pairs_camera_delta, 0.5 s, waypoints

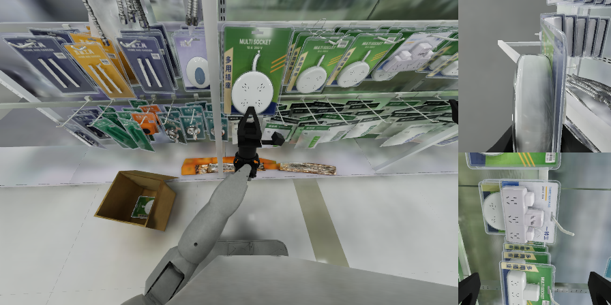R 674 -177 400, -5 -82 57, 0 -57 -82, 89. L 59 -117 396, 1 -84 -54, 3 -54 84, 30. Base. Camera 1164, 0 -54 -84

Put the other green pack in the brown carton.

R: position x=+0 y=+0 z=+0 | L: position x=-178 y=+38 z=+18 rotation rx=-9.3 ry=-8.3 rz=-18.1 grip=-30 | base forward=+0 left=+0 turn_left=+0.0
